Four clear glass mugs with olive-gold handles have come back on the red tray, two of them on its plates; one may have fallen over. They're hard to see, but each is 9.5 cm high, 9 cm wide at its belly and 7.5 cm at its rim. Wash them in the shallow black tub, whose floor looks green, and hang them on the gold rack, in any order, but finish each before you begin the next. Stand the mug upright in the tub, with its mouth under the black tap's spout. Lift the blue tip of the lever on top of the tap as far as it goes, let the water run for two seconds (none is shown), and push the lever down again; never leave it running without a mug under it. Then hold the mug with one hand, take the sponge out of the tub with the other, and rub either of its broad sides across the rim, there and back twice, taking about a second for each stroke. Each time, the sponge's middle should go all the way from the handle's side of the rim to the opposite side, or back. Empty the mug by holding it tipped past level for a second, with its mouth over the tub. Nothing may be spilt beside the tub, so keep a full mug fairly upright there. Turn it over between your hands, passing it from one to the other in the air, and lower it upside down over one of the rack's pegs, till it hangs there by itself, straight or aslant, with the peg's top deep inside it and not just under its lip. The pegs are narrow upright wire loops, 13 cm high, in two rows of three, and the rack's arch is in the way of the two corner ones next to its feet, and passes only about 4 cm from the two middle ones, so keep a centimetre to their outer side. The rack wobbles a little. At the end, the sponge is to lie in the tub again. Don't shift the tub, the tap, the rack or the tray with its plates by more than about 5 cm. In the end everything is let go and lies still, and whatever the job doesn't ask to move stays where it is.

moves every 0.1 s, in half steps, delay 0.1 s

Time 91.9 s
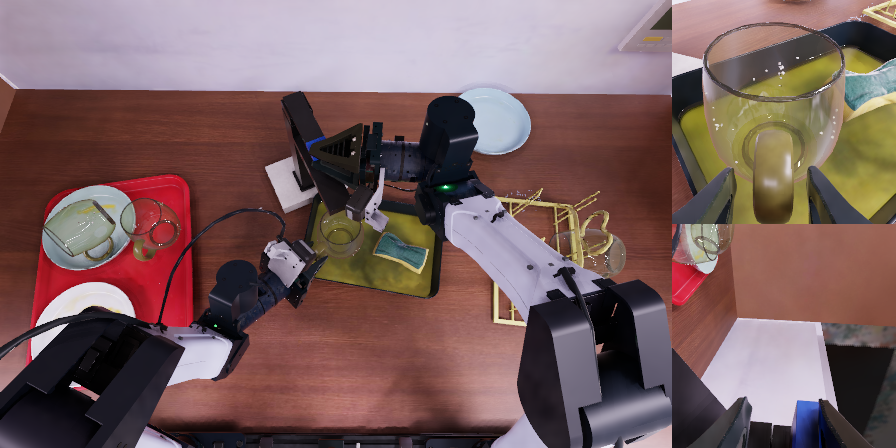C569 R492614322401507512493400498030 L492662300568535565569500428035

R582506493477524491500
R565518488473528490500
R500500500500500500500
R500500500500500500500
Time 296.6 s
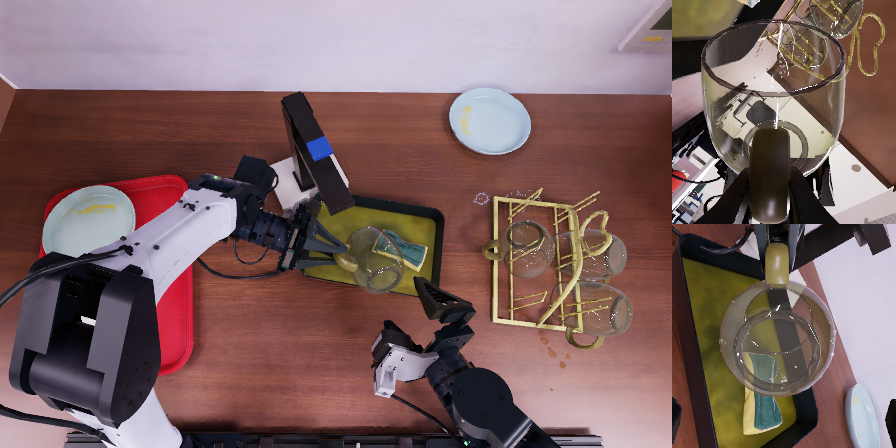C569 R524637273462539584536423552095 L503643292593525473536423553017

R479526545500494500500
R481546551498494496500
R481550547496494494500
R482550539494494494500
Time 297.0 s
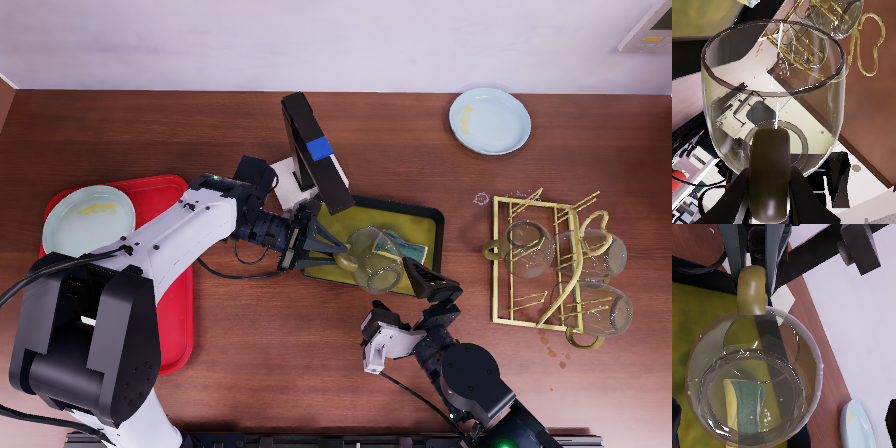C569 R520637280460534585538422550095 L503643292593525473536423553017

R492532525496496496500
R494520524
R492508527
R492508531
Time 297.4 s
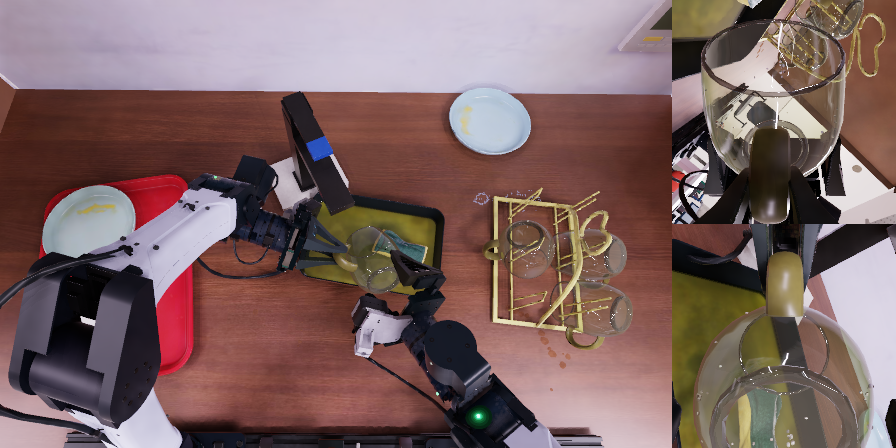C569 R517645285459539582534423554095 L503643292593525473536423552017

R492500531
R494494524 L500496500
R493494522 L500496500
R493494522 L502494500
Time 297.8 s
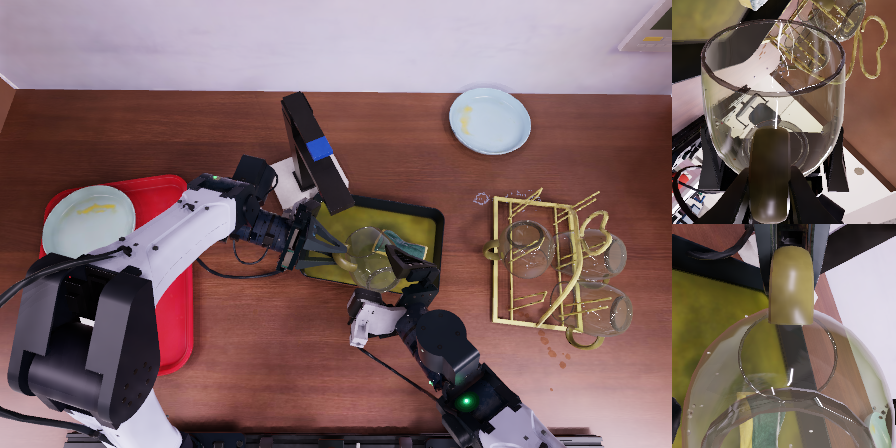C569 R516647288459540582534423554096 L503643292593526473537423552017

R494496524 L502496500
R494498524 L502496500
R495496522 L502496498
R497496518 L500496498
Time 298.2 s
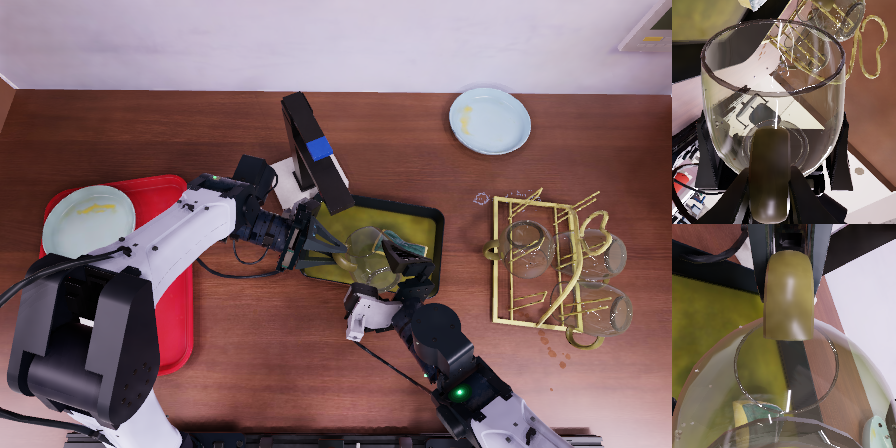C569 R515648290459540582534423554096 L503643292593526473537423552017

R499494514 L500496500
R501492512
R501492510
R501492510502500502460
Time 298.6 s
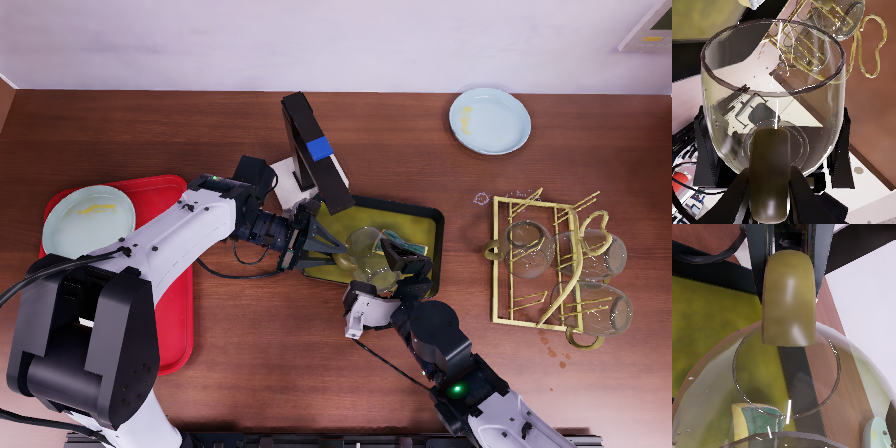C569 R514648291459539582534423554096 L503643292593526473536423552017

R501494508502500500460
R500496506500500500460
R500496506500500500460
R500496504500502500460
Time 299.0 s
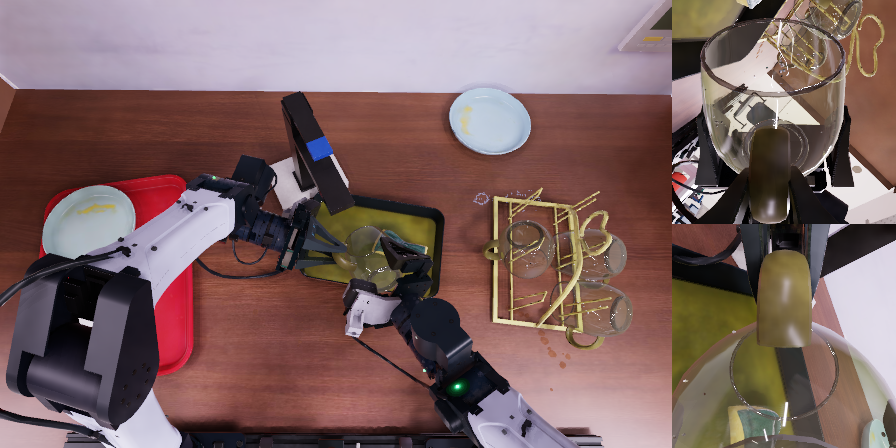C569 R514647292458539582534423554093 L503643293593525474536423552017

R500496504
R502496504
R502498504
hold
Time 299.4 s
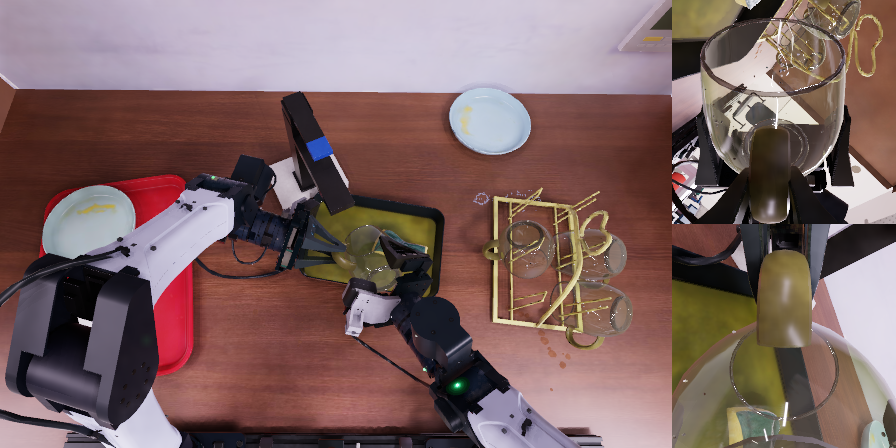C569 R514647292458539582533423554093 L503643293593525474535423553017

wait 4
L502502498
L502502498500502500540
L502502498500502500540
L500506500502500502538
R498490500 L490518507501498508511
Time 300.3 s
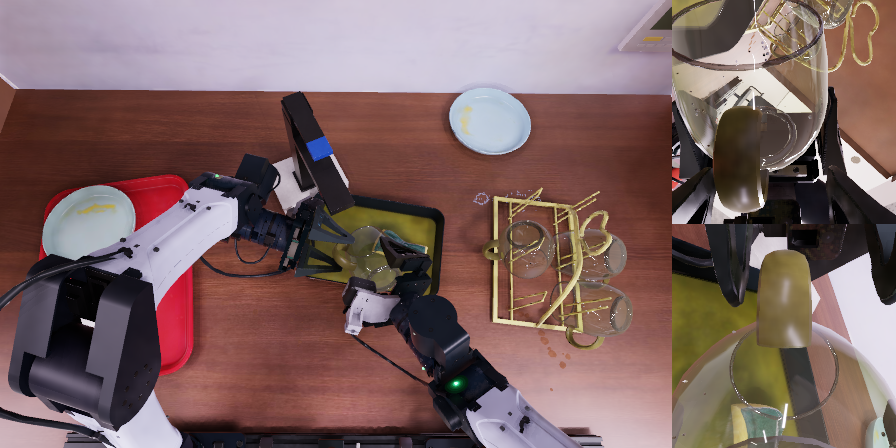C569 R514649292459541581533424555093 L505640292594521472533421551058

R498488500 L488520505497496510505
R498490500 L490520505499496510500
R498490500 L492520504497498508500
R498490500 L492518503495498508500
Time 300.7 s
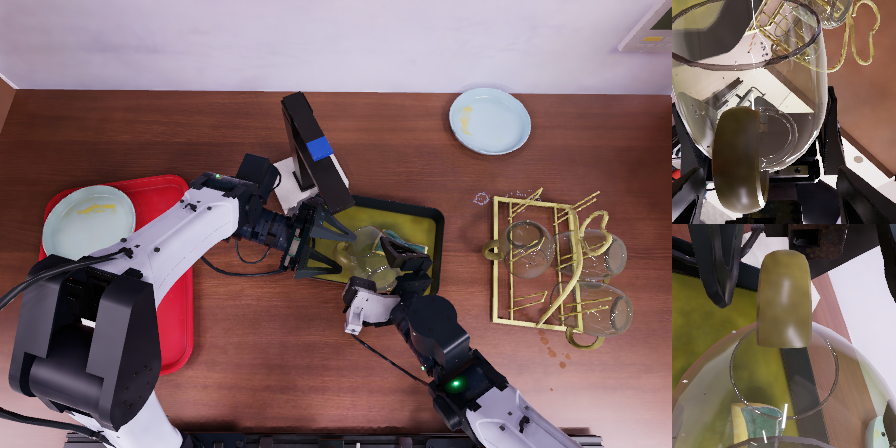C569 R515649292459541582533424555093 L505640292593522472534420550065

R498490500 L494514502496498506500
R498492498 L496510502
R498492498 L498508500
R500496498 L498506500
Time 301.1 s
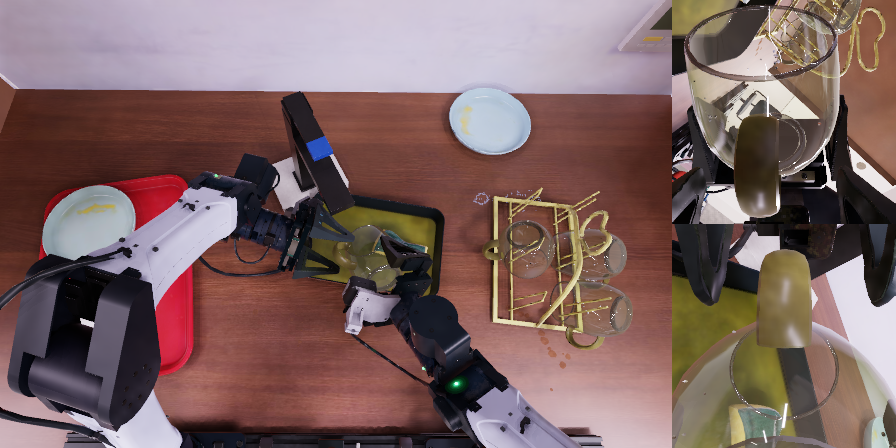C569 R515648292459540582534423554093 L504642292593525473536422550065

L492504501
L486502503
L473496512
L461492520508500497500
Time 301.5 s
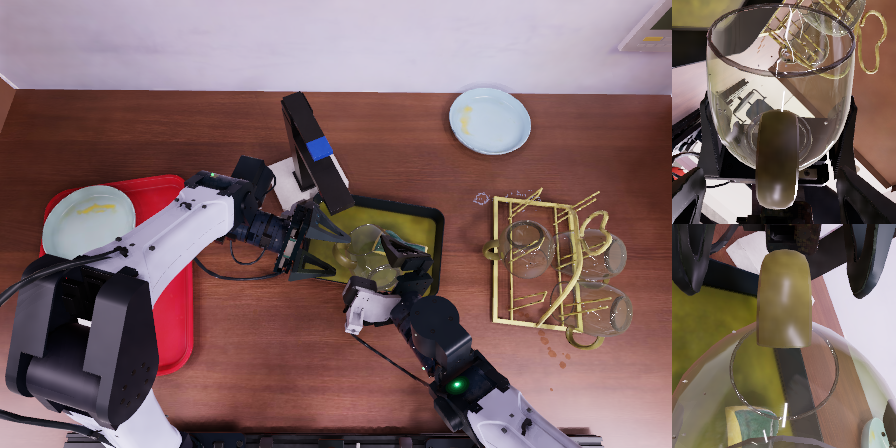C569 R514647292459539582534423554093 L502641291593525472537425555065

R508502501496502500490 L443490522516498497500
R516500507494506502490 L431488516522494501500
R533496514486512505490 L426482505526490506500
R544492523480520507490 L427476493529486512500
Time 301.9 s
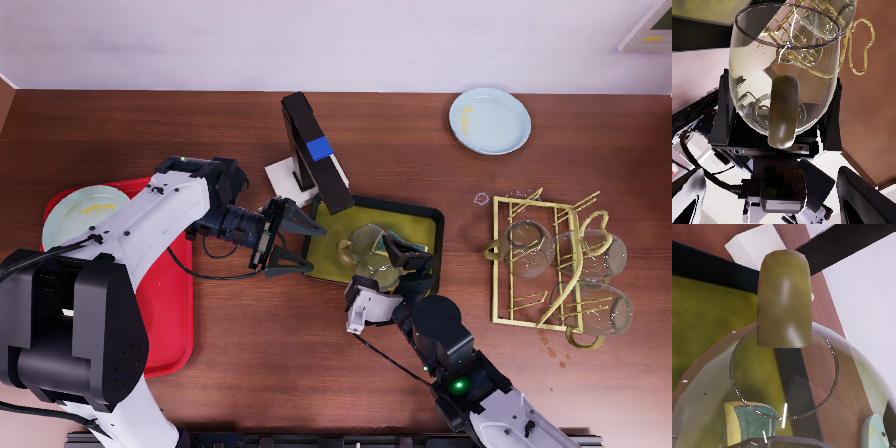C569 R515647292460540582535423554093 L493639293593526475536427558065

R534482524487518511490 L445470479523488511500
R540466534485520515490 L459470481517490511500
R554468537477526515490 L465482482511490509500
R542470531485520513490 L477494485504494508500
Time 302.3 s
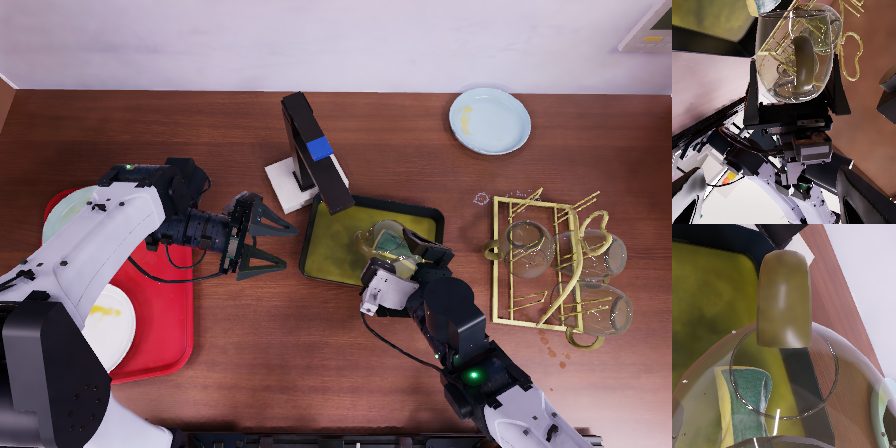C569 R525647296471551581543432559093 L482634292593533487535422552065

R538462534487518517490 L489496489
R544464535481520515490 L499498492
R540468532483518515490 L501498492
R540460536485518515490 L501498492
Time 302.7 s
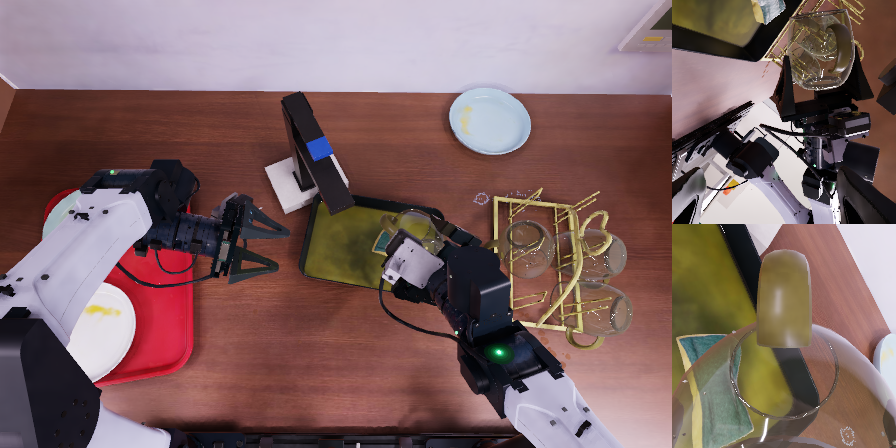C569 R534643301480558579554440559093 L479634292593536490536423552065

R548468535477518515490 L502496494
R544478533479516513490 L502496494
R545474539479518515490 L502496496
R546476537475518516490
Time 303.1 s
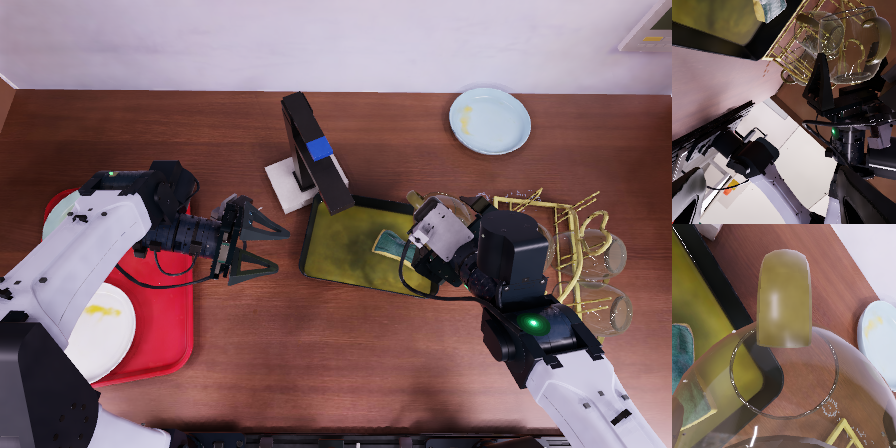C569 R543637306486565575564449557093 L479634291593536490536423552065

R544480535479518515490
R548474537479518515490
R550476535475520516490
R544482533479518515490
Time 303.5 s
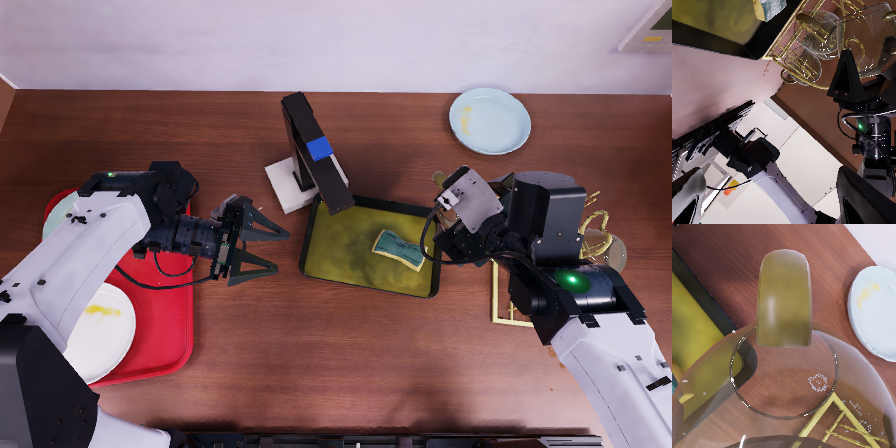C569 R553632311491573567573459554093 L479633291593536490536422552065

R548480535479520515490
R554482533473522518490
R544488531479518515490
R548488533479522515490
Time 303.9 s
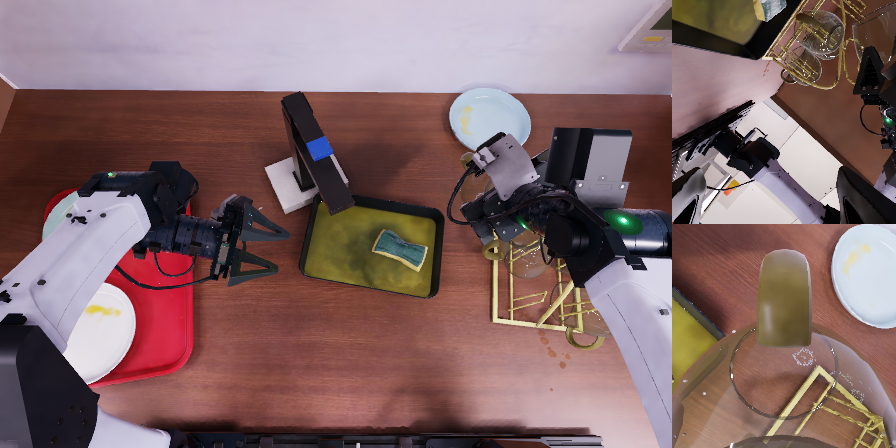C569 R563627316496581559582469548093 L479633291593536490536422552065

R554492527473524518490
R566494532469530520490
R570498530471532518490
R541506521479522515490
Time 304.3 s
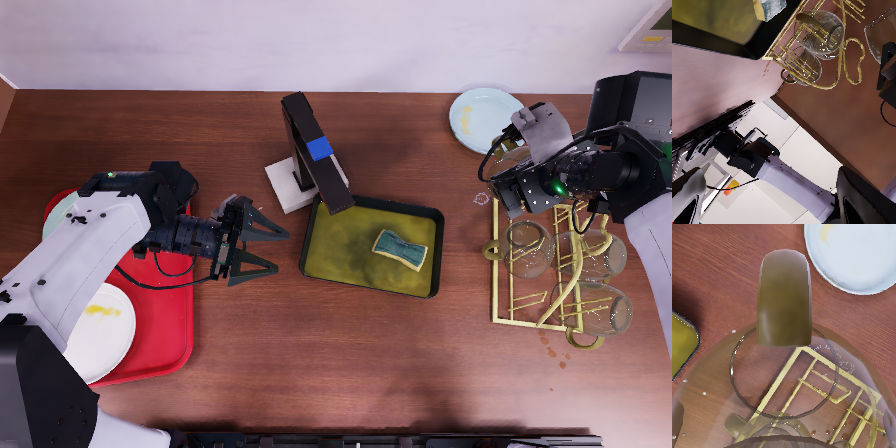C569 R573623320499588547590481539093 L479633291593536490536422552065

R535512518481522515490
R535516510477522515490
R539518512479522513490
R537524508481522513490
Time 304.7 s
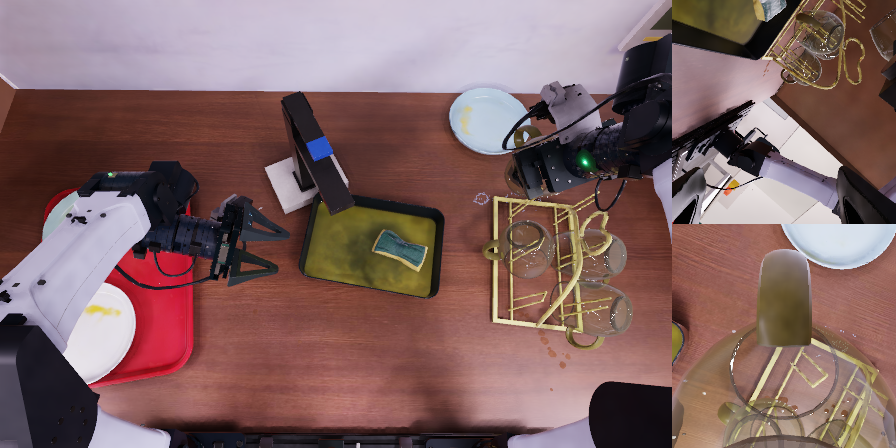C569 R580622322499592538595489529093 L479633291593536490536422552065

R528524504483518511490
R522524503483516511490
R520524503485514509490
R520526501485512509490
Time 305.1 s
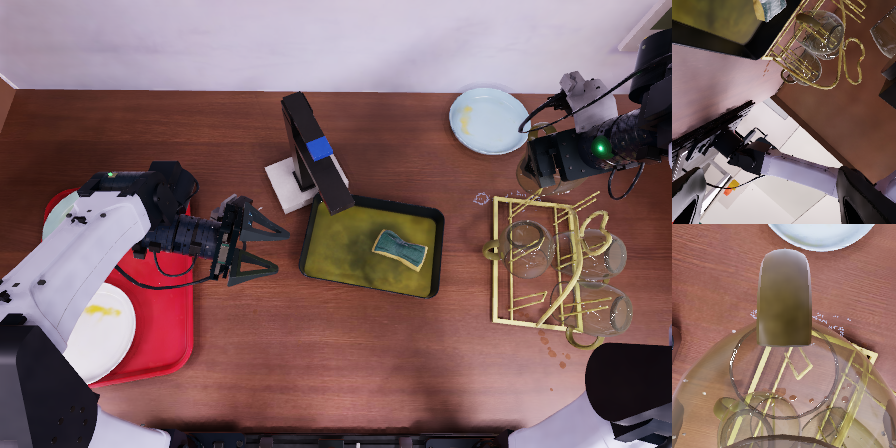C569 R585622324499595533598494521093 L479633291593536490536422552065

R514526499486508507490
R514526497486508507490
R514526497484510507490
R514526497486510507490
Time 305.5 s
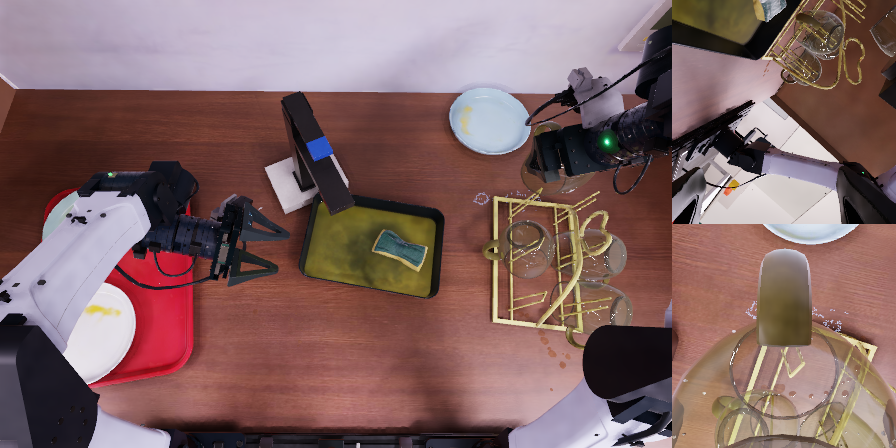C569 R587622324499595530598495517093 L479633291593536490536422552065

R512528497488508507490
R508526494488504507490
R504524494490502507490
R502524496490502505490
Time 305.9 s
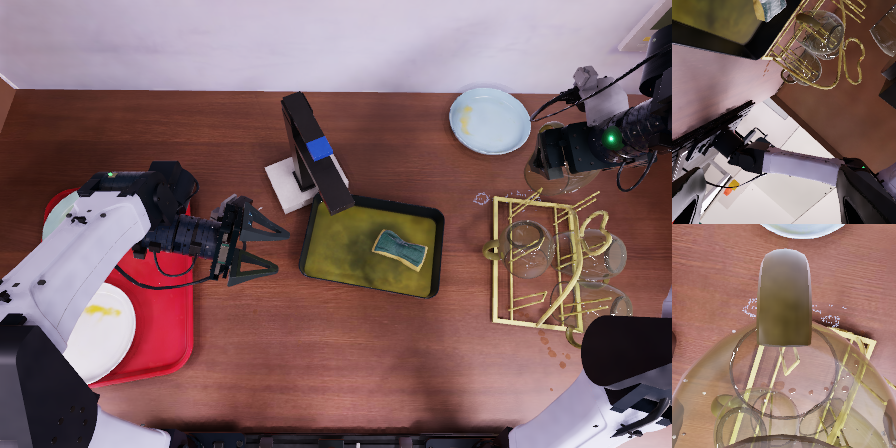C569 R589623324499596528599497514093 L479633291593536490536422552065

R502526496490502505490
R502526496490502505490
R500522496492502504490
R500514496494500504490
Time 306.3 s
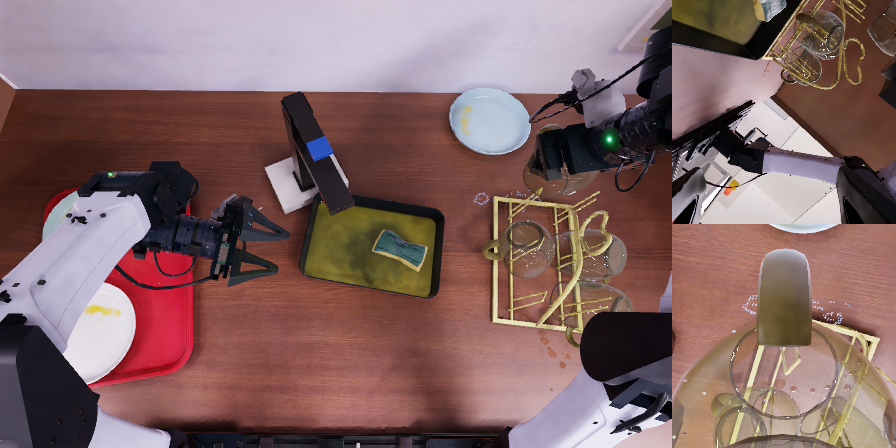C569 R589625324499597526599498513093 L479633291593536490536422552065

R498504498
hold
hold
hold
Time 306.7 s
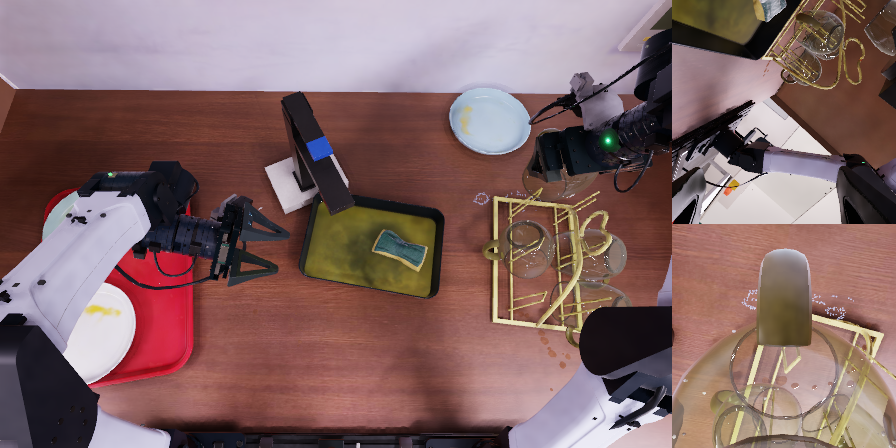C569 R589626324498597524599499513093 L479633291593536490536422552065

hold
hold
hold
hold
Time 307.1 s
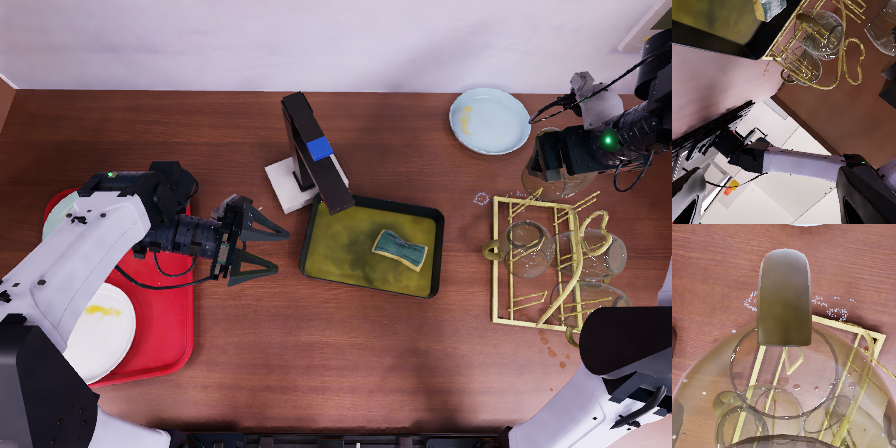C569 R589626324497597524599500513093 L479633291593536490536422552065

hold
R508510496498506498490
R516520493494512498490
R520546493492514499490
R524570492492516499490
R519590491490512499490
R513586489492510499490
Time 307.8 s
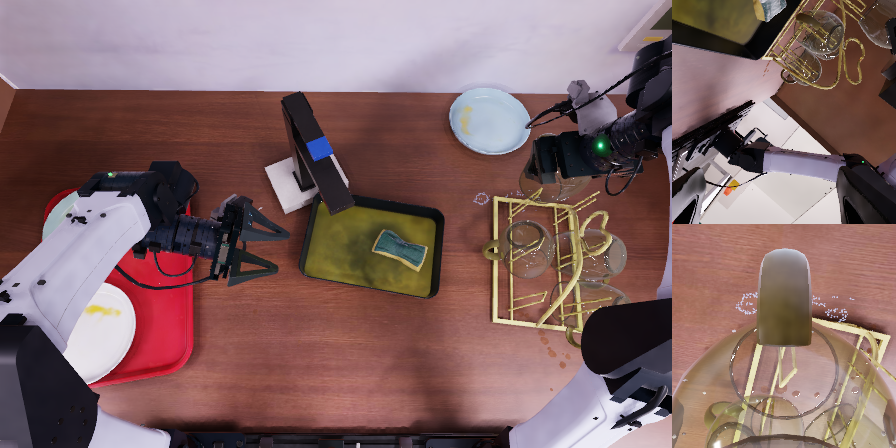C569 R591631325497597523600501509093 L479633291593536490536422552065

R510578493496506498490
R508574494498504496490
R505564492
R505554490
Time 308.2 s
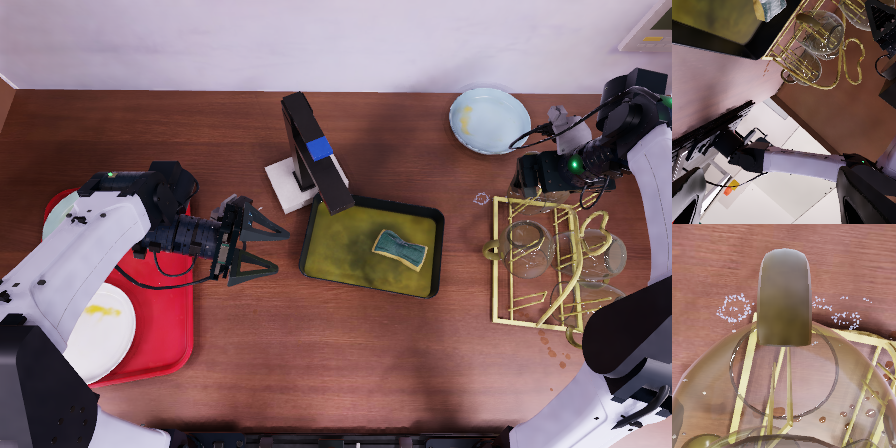C569 R592647326497598521600501507093 L479633291593536490536422552065

R505538490
R505528490
R505520490
R505514490
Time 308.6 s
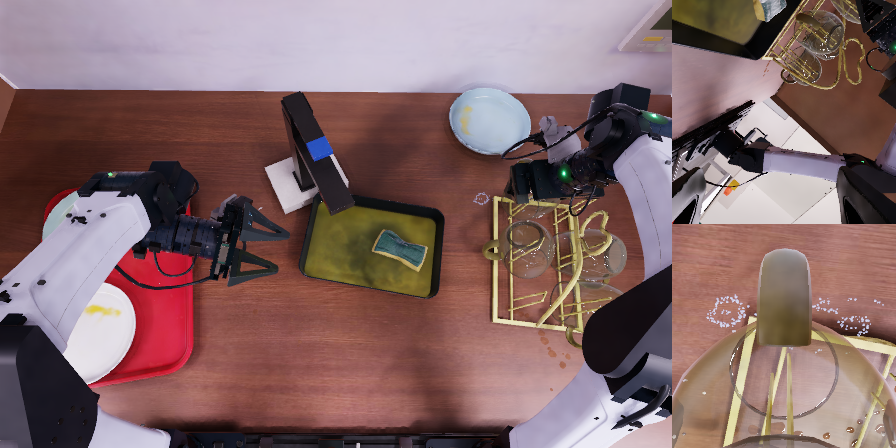C569 R592653326497598521600501507093 L479633291593536490536422552065

R505512490498504498514
R505512490
R505512490
R503512488
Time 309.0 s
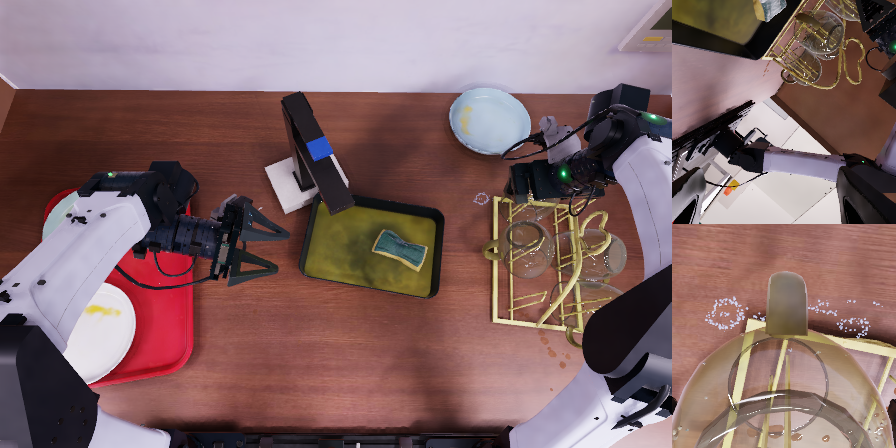C569 R592653326497598522600501507095 L479633291593536490536422552065

R503510488
R503504490
R504488494
R502474494
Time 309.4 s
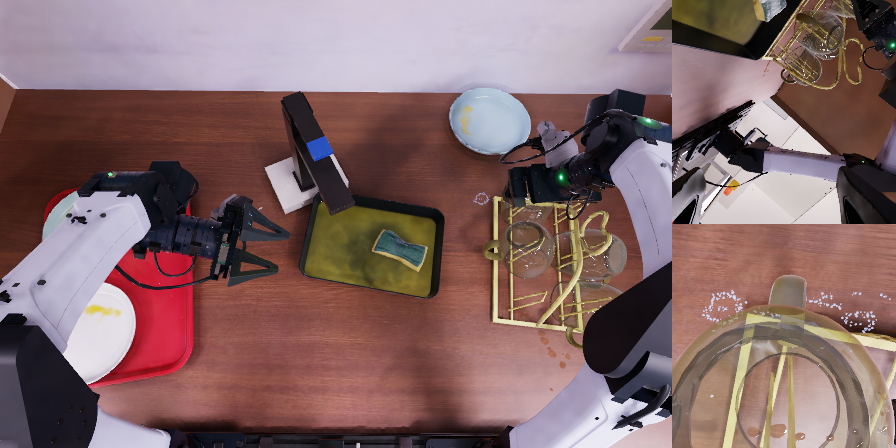C569 R592655325497598520600502506096 L479633291593536490536422552065

R501448492
R501424492
R504396504508500496500
R503380510512500495500
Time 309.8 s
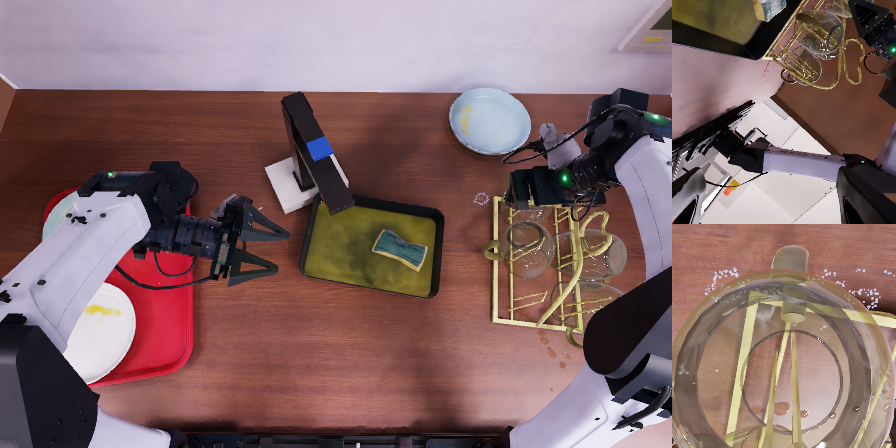C569 R592652322497599515600503505096 L479633291593536490536422552065

R503390512514500495500
R501406510512500495500
R500436506508500497500
R498460506506498498500
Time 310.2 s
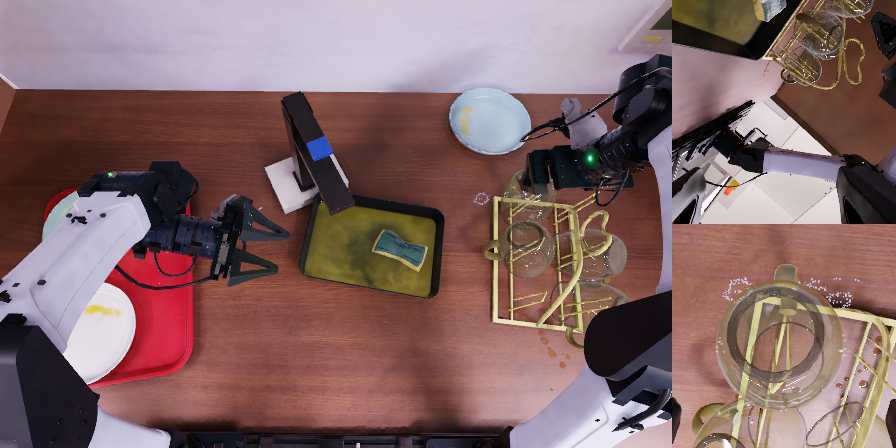C569 R592637323498598519600501505096 L479633291593536490536422552065

R498480504
R498486502
R498486504
R498484504
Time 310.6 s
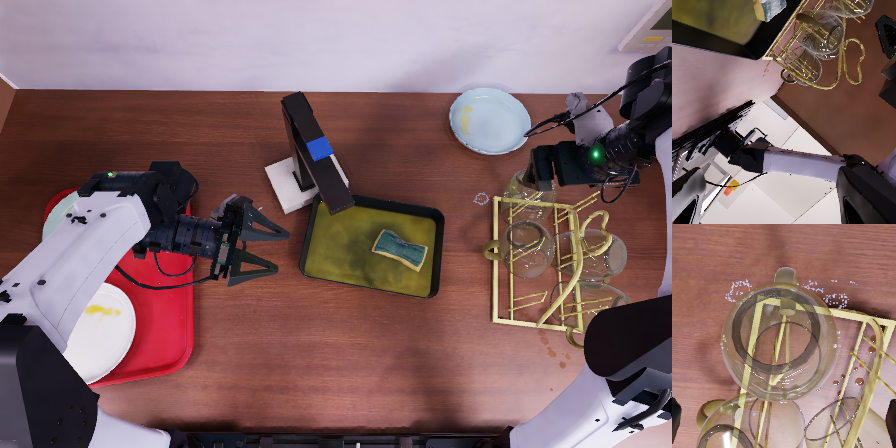C569 R592635323498598519600501505096 L479633291593536490536422552065

R498488504
R498494502
hold
hold
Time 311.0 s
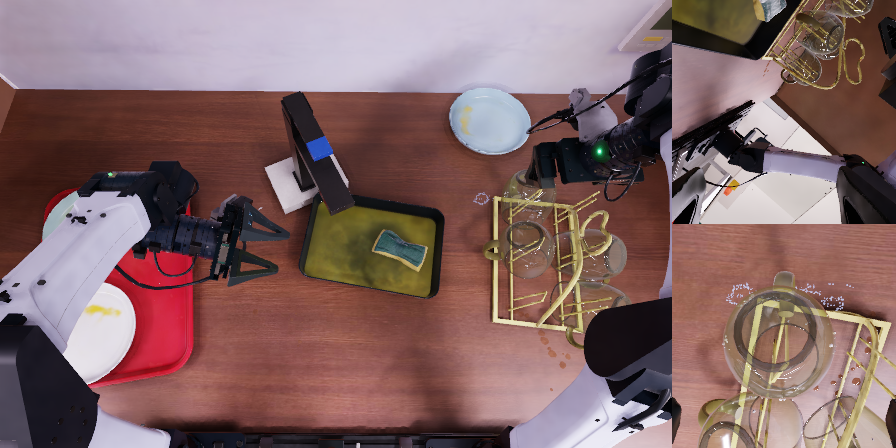C569 R593634323499598520600501505096 L479633291593536490536422552065

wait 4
R494496494
R487490489
R474474472
R461460456
R449446447
R446446445
R457462457
